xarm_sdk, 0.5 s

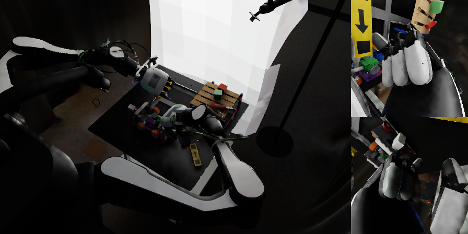R 322 -144 90, -39 -1 -92, -38 -91 17, 39, tips 36 103 71, 37 39 76, 23 74 6, 39 72 -7, 54 70 -19. L 485 48 97, 1 0 -100, 2 -100 0, 24, tips 36 -98 73, 36 -48 76, 19 -74 13, 34 -73 -1, 49 -73 -14. Camera -164 -429 899, 55 34 -77, 53 -85 0
right.set_servo_cartesian([322.2, -143.7, 90.3, 169.4, 20.5, -26.4])
right.set_gripper_position(347)
right.move_thumb(35.8, 102.9, 71.0)
right.move_index(37.5, 39.5, 76.5)
right.move_middle(23.1, 74.3, 5.8)
right.move_ring(38.7, 72.4, -6.9)
right.move_little(54.2, 70.5, -19.4)
left.set_servo_cartesian([485.3, 48.2, 96.9, -180.0, -0.3, 1.3])
left.set_gripper_position(214)
left.move_thumb(35.9, -98.2, 73.3)
left.move_index(35.7, -48.0, 76.1)
left.move_middle(19.3, -73.6, 13.4)
left.move_ring(34.0, -73.2, -0.6)
left.move_little(48.6, -72.9, -14.3)

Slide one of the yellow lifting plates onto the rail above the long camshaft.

right.set_servo_cartesian([322.2, -143.5, 90.5, 169.4, 20.6, -26.4])
right.set_gripper_position(405)
right.move_index(37.5, 39.9, 76.3)
left.set_servo_cartesian([475.5, 68.8, 88.4, -179.9, 0.2, 1.2])
left.set_gripper_position(0)
left.move_thumb(35.9, -98.6, 73.4)
left.move_index(35.7, -47.9, 76.1)
left.move_little(48.5, -72.9, -14.4)
